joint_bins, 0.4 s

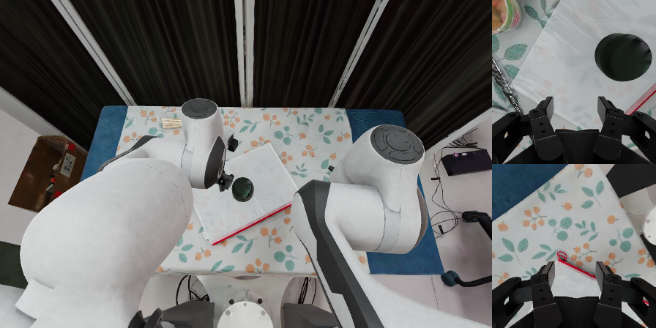R joints -17 -28 28 -157 17 130 76, 363 -188 220, 0 0 -100, -82 57 0, 50. L joints -59 13 43 -136 -14 137 -24, 451 123 109, -13 3 -99, -43 -90 3, 54. Camera 189 10 864, 40 2 -92, 3 -100 -1

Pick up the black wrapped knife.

128 128 128 128 128 128 128 149 151 142 128 134 123 114 130 138
